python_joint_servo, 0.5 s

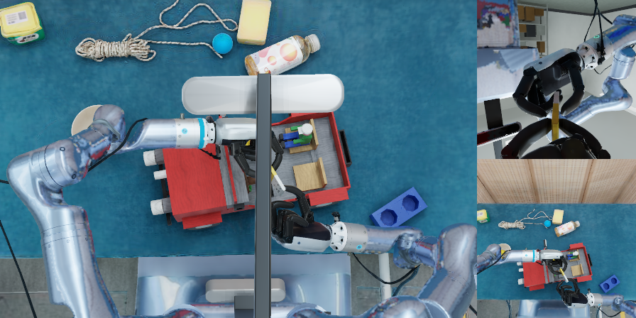R joints 31 -105 6 -51 -150 100 -100, 266 -58 255, 91 42 -1, -41 90 11, 18, tips -29 100 107, -50 114 132, -53 87 95, -55 85 65, -70 83 53. L joints -79 -83 10 -64 114 64 -94, 296 -44 243, -87 -49 -2, 49 -87 -1, 5, tips 17 103 107, 42 105 132, 38 76 82, 48 75 63, 62 70 51. Camera 49 14 1346, 25 0 -97, 0 -100 0
right.servo_j([0.543, -1.840, 0.112, -0.882, -2.623, 1.737, -1.750])
right.gripper.move(0.018)
right.move_thumb(-0.029, 0.100, 0.107)
right.move_index(-0.050, 0.114, 0.132)
right.move_middle(-0.053, 0.087, 0.095)
right.move_ring(-0.055, 0.085, 0.065)
right.move_little(-0.070, 0.083, 0.053)
left.servo_j([-1.371, -1.442, 0.166, -1.117, 1.993, 1.109, -1.641])
left.gripper.move(0.005)
left.move_thumb(0.017, 0.103, 0.107)
left.move_index(0.042, 0.105, 0.132)
left.move_middle(0.038, 0.076, 0.082)
left.move_ring(0.048, 0.075, 0.063)
left.move_little(0.062, 0.070, 0.051)

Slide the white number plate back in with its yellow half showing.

right.servo_j([0.450, -1.775, 0.062, -0.962, -2.652, 1.761, -1.777])
right.gripper.move(0.024)
right.move_thumb(-0.028, 0.100, 0.106)
left.servo_j([-1.382, -1.436, 0.161, -1.099, 1.994, 1.092, -1.612])
left.gripper.move(0.000)
